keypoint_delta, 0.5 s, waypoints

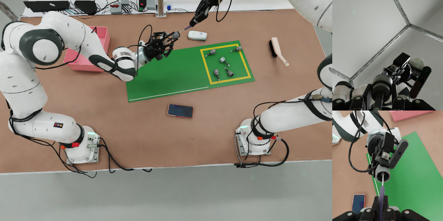R 129 585 619, -52 83 -19, 10 28 96, 10. L 45 653 602, 82 -54 17, -49 -51 71, 32. Camera 1018, 1 95 31, 100 -1 0

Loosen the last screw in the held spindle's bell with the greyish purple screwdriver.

R504499503504505510502499492 L500499499517518478485485523
